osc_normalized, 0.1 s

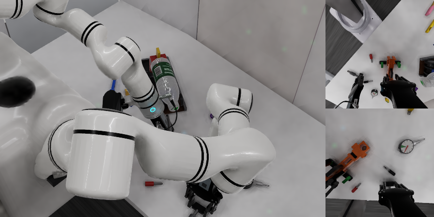R 261 -209 16, -26 -3 -96, 14 -99 0, 42. L 331 -51 67, 25 -24 -94, 69 72 0, 25. Camera -194 -531 1012, 47 46 -75, 70 -71 0

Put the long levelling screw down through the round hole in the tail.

[0.002, -0.001, -0.001, 0.000, 0.000, 0.000, -0.06, 0.000, 0.000, 0.000, 0.000, 0.000, 0.000, 0.20]
